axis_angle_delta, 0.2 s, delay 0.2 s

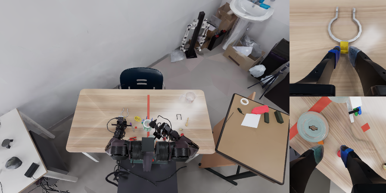R 214 -74 90, 13 15 -98, 79 -61 1, 27. L 364 218 13, 86 -5 -50, -5 -100 1, 13. Camera -195 22 1337, 51 1 -86, 2 -100 0

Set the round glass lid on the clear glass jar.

right position: -0.5 1.7 -1.2; rotation: -0.14 0.25 0.96 5.0; gripper: 2.7
left position: 0.0 0.0 0.0; gripper: 0.0
